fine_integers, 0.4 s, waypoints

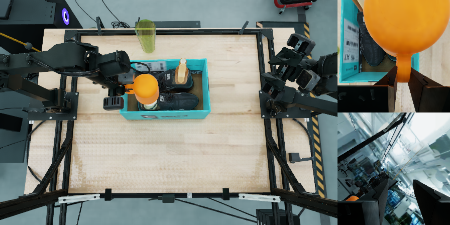R -10 -258 441, -20 87 45, 63 -24 74, 34. L 4 140 260, 0 -36 -93, -100 -1 0, 13. Camera -244 -4 981, 22 0 -98, -1 -100 0
-951,-25816,44139,-2445,-13380,-20320,3393,380,14048,26031,20277,-20167,3803,1324

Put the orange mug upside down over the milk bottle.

-952,-25814,44134,-2456,-13397,-20304,3376,-35,15389,20364,20219,-20221,3758,0
